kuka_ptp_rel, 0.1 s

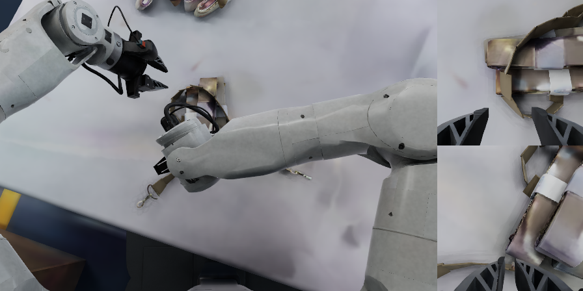R joints 5 -75 -19 -111 152 18 -66, 322 71 101, 24 14 -96, 52 -85 1, 8. L joints -8 -49 31 -71 -53 7 -55, 500 133 120, 2 -54 -84, -100 0 -2, 37. Camera 149 3 869, 24 -1 -97, 0 -100 0

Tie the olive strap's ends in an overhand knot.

R: PTP_REL {A1 0.52, A2 0.37, A3 -0.41, A4 -0.33, A5 -2.09, A6 3.48, A7 1.85}
R: GRIP(15.0)
L: PTP_REL {A1 0.00, A2 -0.02, A3 0.01, A4 0.09, A5 0.02, A6 0.00, A7 -0.04}
L: GRIP(36.9)
